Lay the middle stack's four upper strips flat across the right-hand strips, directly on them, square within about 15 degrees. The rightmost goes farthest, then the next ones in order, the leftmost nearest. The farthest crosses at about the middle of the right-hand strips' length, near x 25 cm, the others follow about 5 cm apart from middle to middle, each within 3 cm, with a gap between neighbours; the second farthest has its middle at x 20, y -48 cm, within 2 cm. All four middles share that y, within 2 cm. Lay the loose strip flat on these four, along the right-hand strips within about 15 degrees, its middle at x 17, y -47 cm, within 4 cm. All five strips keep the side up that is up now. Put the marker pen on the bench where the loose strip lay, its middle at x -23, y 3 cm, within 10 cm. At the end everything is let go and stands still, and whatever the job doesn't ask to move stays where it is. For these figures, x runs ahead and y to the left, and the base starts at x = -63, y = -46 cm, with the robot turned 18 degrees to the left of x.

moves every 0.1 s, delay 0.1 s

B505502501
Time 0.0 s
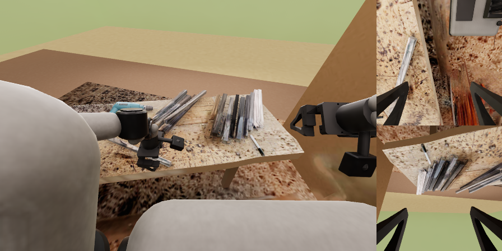C545 R579567316502581558400500504090e615562227 L468617322499600499499499400089e413529270

R501498501 L502498501 B509504502
R501498501 L502498501 B513507502
R501498500 L502498500 B516509503
L502498500 B517510503
R501498501 L502498501 B517510503
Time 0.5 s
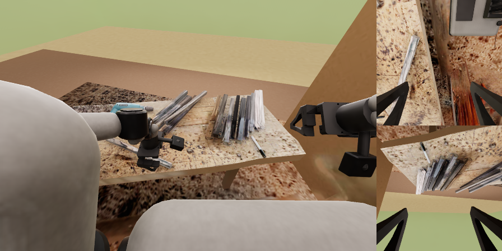C545 R579568316502581558400500504090e615563226 L469618321499600499499499400089e414530269

R501498501 B517509503
R501498501 L502499500 B517509503
L502499500 B517509503
B517510503
L501498501 B517510503
